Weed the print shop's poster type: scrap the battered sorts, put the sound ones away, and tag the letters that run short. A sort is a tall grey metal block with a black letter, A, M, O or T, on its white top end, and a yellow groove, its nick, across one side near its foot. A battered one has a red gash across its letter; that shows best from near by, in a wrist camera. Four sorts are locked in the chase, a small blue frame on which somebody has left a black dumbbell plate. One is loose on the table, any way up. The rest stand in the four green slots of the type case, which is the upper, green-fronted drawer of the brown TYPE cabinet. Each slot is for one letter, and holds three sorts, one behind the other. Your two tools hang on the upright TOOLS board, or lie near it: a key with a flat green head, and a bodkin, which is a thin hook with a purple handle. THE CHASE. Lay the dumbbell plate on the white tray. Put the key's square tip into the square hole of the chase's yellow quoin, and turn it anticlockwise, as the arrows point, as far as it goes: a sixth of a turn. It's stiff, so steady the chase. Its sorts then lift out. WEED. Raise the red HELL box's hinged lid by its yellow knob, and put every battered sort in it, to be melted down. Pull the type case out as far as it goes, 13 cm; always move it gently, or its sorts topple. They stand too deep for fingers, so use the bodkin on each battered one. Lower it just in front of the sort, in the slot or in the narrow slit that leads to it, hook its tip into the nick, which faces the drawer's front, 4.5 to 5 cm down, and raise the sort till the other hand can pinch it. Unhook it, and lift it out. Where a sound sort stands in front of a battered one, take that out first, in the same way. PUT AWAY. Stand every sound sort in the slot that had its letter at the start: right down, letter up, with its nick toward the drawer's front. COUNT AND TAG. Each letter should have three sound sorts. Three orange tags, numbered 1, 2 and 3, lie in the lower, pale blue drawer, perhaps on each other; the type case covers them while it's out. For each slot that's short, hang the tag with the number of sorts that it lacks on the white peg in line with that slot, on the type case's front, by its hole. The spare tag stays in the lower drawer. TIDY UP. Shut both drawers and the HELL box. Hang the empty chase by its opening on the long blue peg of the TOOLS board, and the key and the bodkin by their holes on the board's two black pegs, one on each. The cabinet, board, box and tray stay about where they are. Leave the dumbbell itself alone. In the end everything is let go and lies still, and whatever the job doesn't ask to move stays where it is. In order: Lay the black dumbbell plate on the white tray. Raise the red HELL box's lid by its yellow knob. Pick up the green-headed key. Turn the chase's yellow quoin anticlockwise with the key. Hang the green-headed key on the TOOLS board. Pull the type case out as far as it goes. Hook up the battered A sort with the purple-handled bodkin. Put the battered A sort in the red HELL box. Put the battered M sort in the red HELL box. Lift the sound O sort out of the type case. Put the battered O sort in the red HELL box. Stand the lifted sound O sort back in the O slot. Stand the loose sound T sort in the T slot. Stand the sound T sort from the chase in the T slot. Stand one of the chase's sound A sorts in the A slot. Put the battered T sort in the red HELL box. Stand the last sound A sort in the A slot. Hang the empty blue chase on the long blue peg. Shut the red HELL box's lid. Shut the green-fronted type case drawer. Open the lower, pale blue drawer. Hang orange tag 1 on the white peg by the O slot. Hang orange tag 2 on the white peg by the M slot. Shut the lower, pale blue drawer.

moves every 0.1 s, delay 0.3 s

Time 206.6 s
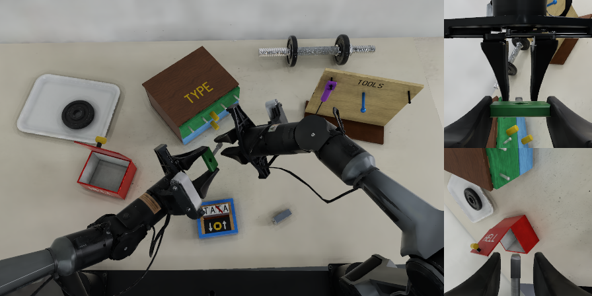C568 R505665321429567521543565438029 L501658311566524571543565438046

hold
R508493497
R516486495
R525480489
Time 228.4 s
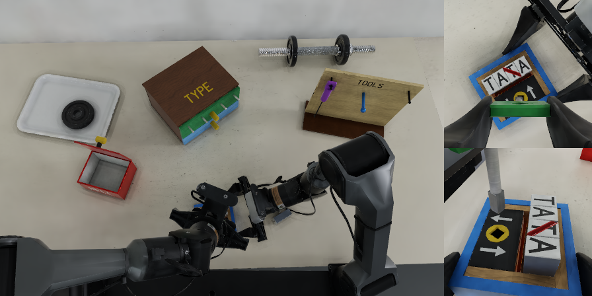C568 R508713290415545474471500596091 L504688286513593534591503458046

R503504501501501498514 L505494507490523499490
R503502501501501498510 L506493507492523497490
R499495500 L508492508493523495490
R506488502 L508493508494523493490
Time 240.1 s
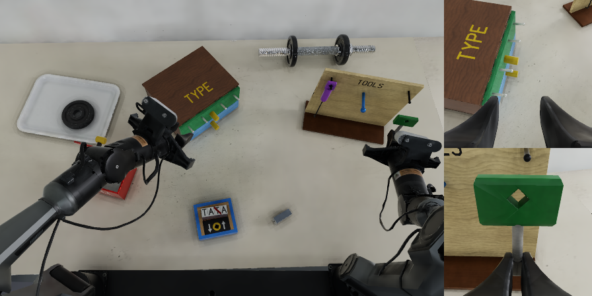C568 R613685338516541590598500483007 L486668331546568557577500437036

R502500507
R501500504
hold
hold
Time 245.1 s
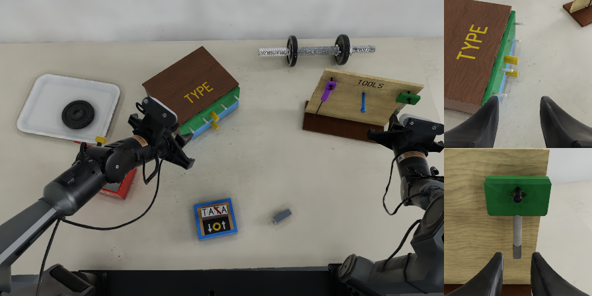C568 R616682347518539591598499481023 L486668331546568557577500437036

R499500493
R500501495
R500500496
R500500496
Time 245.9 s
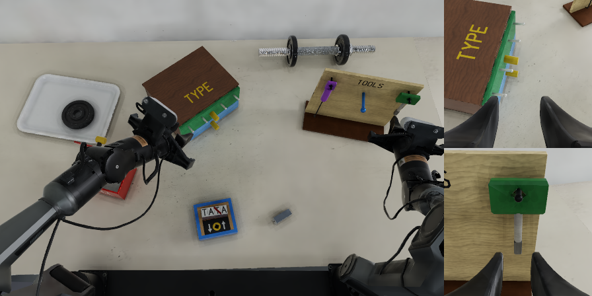C568 R615680345517538591598499481023 L486668331546568557577500437036

hold
hold
hold
hold
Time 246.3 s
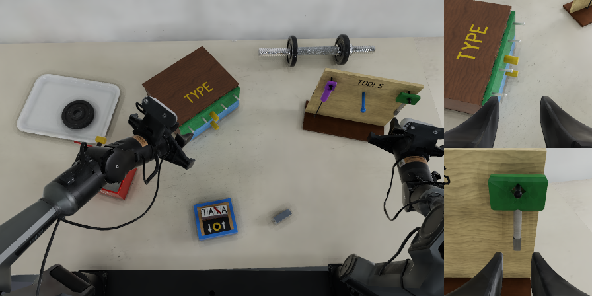C568 R615681344518539590598499481023 L486668331546568557577500437036

R489501497499498500500
R478502494498496500500
R467504490497493500500
R459505489497491500500
R459505489497491500500
R458505491497490500500
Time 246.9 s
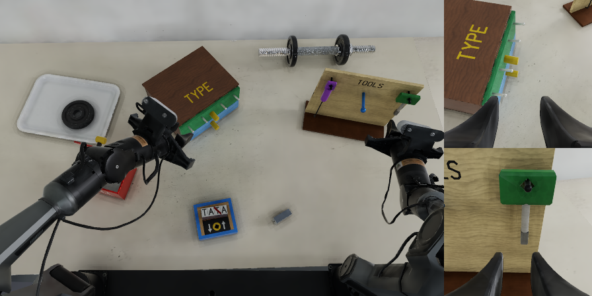C568 R608681341514541590599499486023 L486668331546568557577500437036

R458505493498489500500
R460505494498489500500
R459504498498489500500
R458504502498488499500
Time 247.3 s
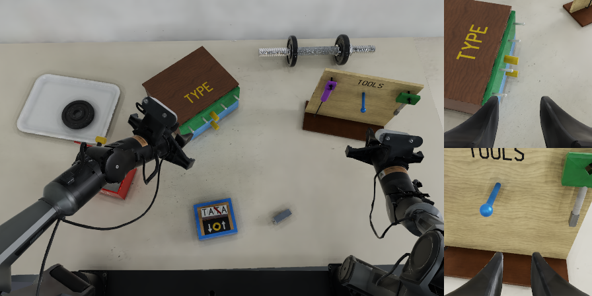C568 R594683337502544590600499498023 L486668331546568557577500437036

R460504504498488499500
R460504506498488499500
R458504508498488500500
R460504509498488500500
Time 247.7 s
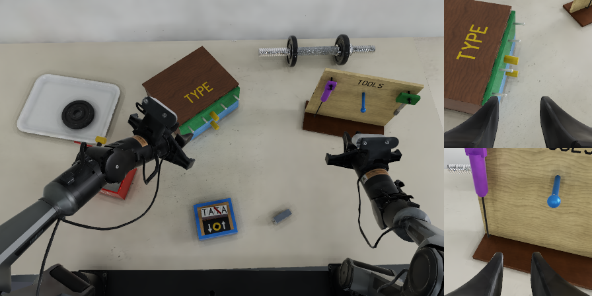C568 R580684337489546588599498513023 L486668331546568557577500437036

R460504511498489500505
R459504513498488499505
R460504513498489499500
R459504513498489499500
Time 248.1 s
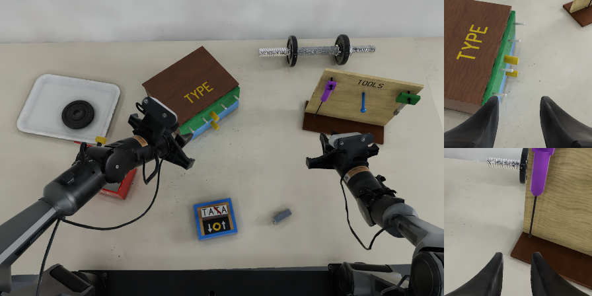C568 R568686337478548585597498526025 L486668331546568557577500437036

R457504512498490499500
R459503512498490499500
R459504512498491499500
R457504512499491500500
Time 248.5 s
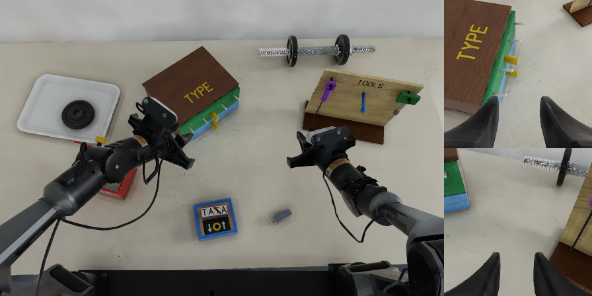C568 R552687340466551579592498540027 L486668331546568557577500437036

R458504511499491500500
R457504511499492500500
R456504512499492500500
R458504511499493499500
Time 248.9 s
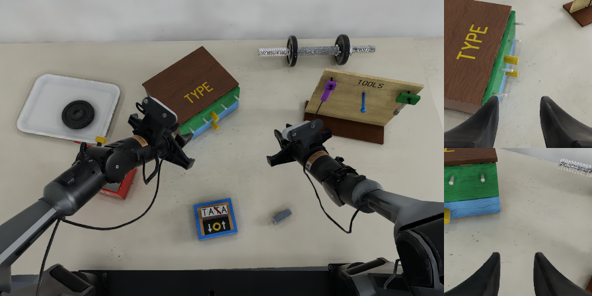C568 R539689342458553574586498550027 L486668331546568557577500437036

R457504511500493500500
R457504511500494500500
R459504510500494500500
R472503508500496500500
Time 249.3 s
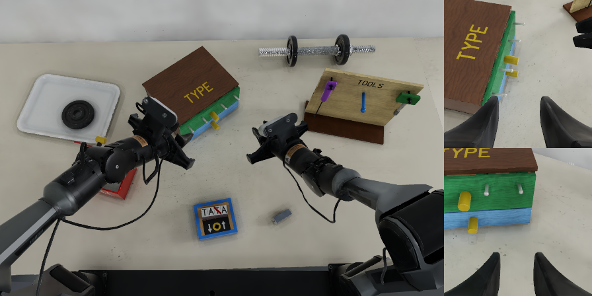C568 R525690344452554570582498558027 L486668331546568557577500437036

R476503507
R477502506500498500500
R477502506500497501500
R480501505
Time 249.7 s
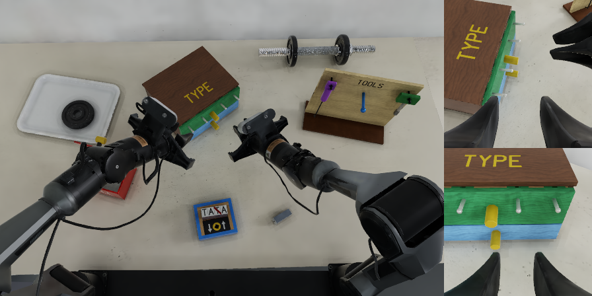C568 R516691346449554567579498561027 L486668331546568557577500437036

R483502504
R486501503
R487501504500499500500
R488501504
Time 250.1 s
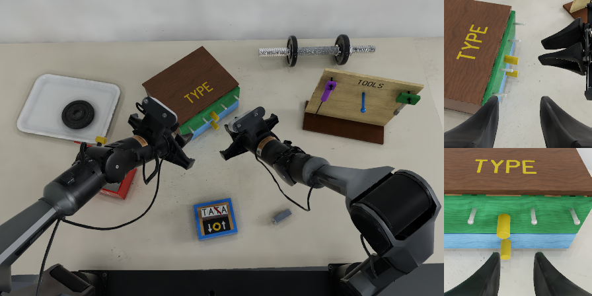C568 R511692347447554566577498563027 L486668331546568557577500437036

R487501504500499500500
R487501504500498501500
R488501503
R491501503
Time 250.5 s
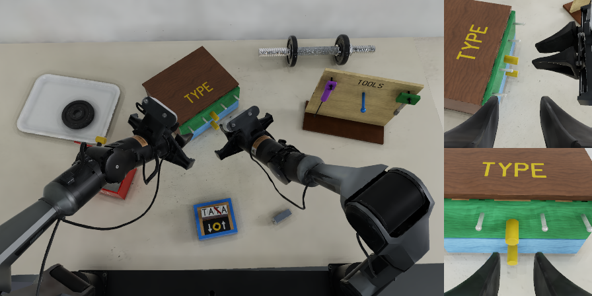C568 R509692347447554565577498564027 L486668331546568557577500437036

R492501501
R493500501
R493500501
R494500501
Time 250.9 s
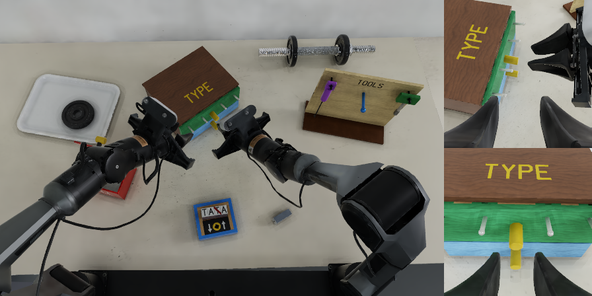C568 R507693348447554565577499564027 L486668331546568557577500437036

R494499502
R495499501
R497499501
hold
hold
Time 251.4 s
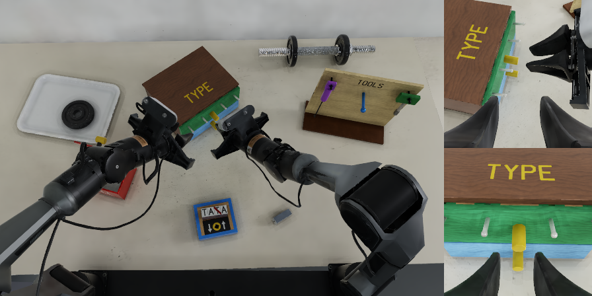C568 R506693348446554565576499565027 L486668331546568557577500437036

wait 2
R499502506
R498505511499501500500
R496508515
R494510516
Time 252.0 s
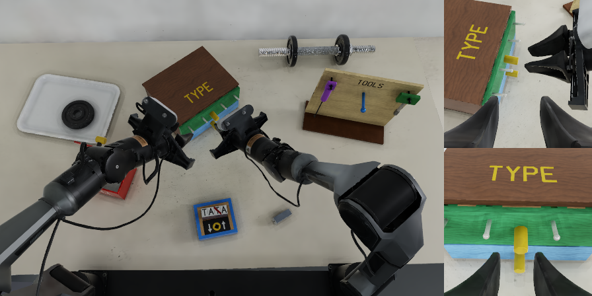C568 R506693348446554565576499565028 L486668331546568557577500437036

R494511514
R494510511
R496508508
R497506507
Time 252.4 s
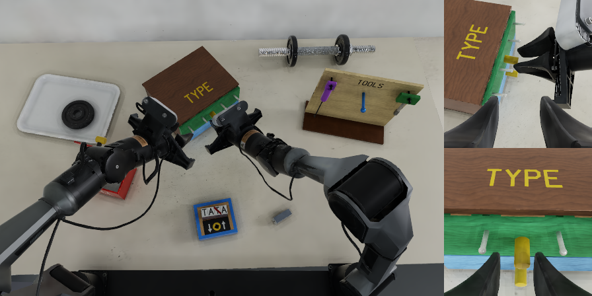C568 R502696353445554564576500565028 L486668331546568557577500437036

R500504505
R502502503
R503501501
R503501501
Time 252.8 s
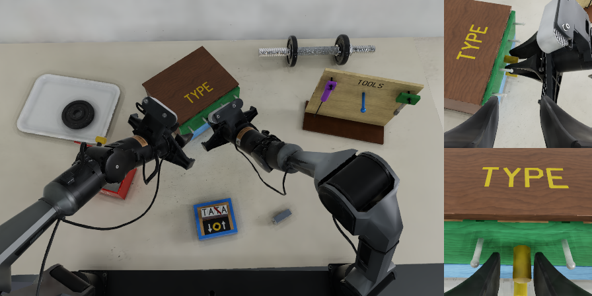C568 R500698355445554564576500565028 L486668331546568557577500437036

R503501501499501500479
R503501501499501500479
R502501500500501500491
R500501499500500500494
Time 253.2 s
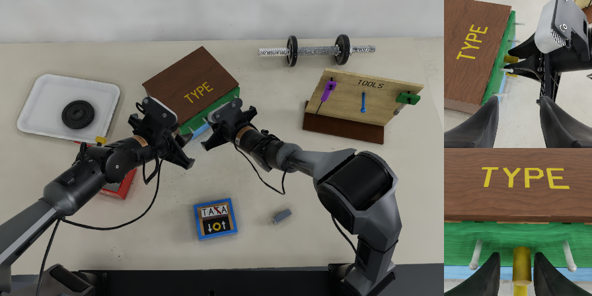C568 R501698355446554564576500565016 L486668331546568557577500437036

R500501499500500500494
R500501499499500500494
R505501495
R511501490
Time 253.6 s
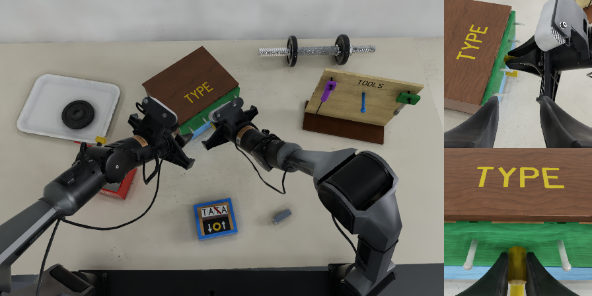C568 R501698356446554565577500564014 L486668331546568557577500437036

R515502484
R518502479
R518502477
R518502477
R518502477
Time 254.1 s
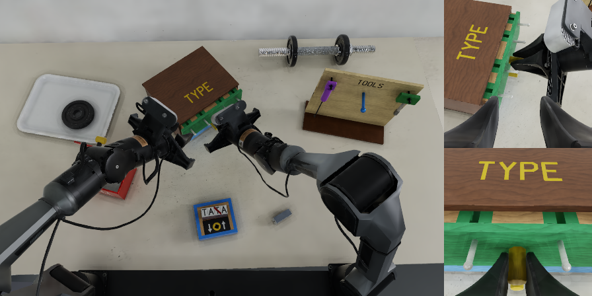C568 R504698351446554565577500564014 L486668331546568557577500437036

R518502477
R519502476
R519502476
R518502476
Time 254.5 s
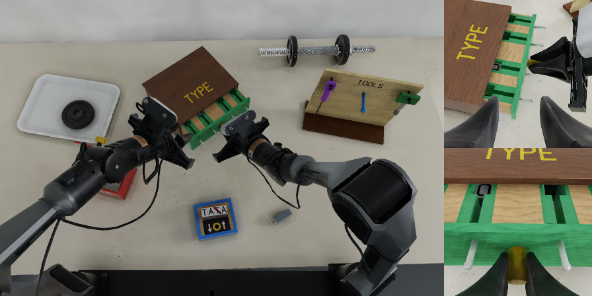C568 R510698345446554564577500564014 L486668331546568557577500437036

R518502477
R517502478
R516501480
R513501483
